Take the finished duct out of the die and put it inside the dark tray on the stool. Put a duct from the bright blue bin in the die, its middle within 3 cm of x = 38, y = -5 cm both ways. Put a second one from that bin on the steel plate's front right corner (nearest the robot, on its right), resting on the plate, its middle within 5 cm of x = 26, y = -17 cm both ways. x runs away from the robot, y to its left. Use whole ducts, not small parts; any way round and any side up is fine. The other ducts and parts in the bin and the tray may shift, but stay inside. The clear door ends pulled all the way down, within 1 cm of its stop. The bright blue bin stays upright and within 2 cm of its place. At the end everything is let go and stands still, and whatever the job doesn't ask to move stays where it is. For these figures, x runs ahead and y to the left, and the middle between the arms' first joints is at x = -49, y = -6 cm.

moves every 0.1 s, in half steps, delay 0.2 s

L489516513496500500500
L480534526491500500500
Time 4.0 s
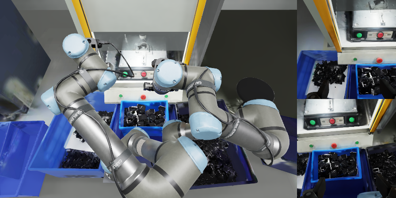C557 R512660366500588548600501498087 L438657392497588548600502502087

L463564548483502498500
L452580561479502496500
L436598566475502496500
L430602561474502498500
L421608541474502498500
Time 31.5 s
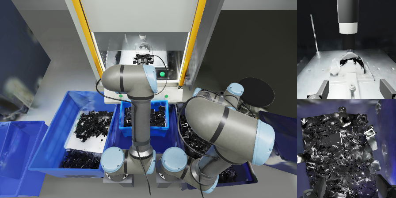C557 R610752375500600500600500500087 L489713483500525597600500500087

L485512354485492490465
L483522355475488483465
L477538361460480473466
L476548368452476467481
L473552375446472464500
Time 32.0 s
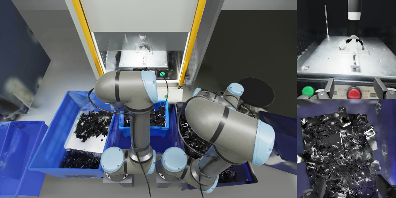C557 R610752375500600500600500500087 L486716449497536593600493506064

L473552379446472464500
L474554386448468465500
L476558392451464464500
L476560403456458467500
L476562410460454469500
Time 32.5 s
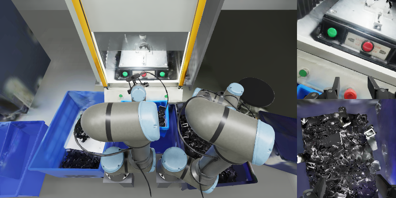C557 R610752375500600500600500500087 L481729422493572569590475535052

L476564423463448471500
L476566428465444471500
L478566440468442475500
L477564446470440479500
L478564455474438480500
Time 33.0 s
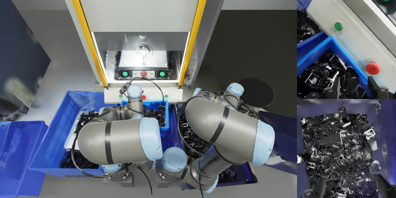C557 R610752375500600500600500500087 L475743403492591540562473574052

L478564460474436480500
L479566461475436483500
L481566462475436483500
L482560464477440484500
L483556467477444484500
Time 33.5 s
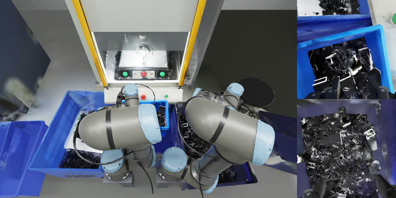C557 R610752375500600500600500500087 L470758393493598516515485598052

L487540476483458489500
L491530482488468492500
L495514493496486496500
L497508496496494498500
L501500498
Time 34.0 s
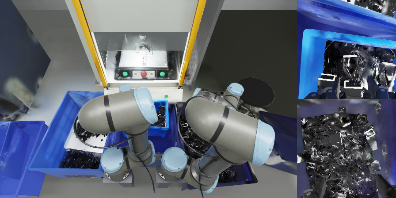C557 R610752375500600500600500500087 L467768387499600501479499598052

hold
hold
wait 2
L496522500
L494546499
L492566498
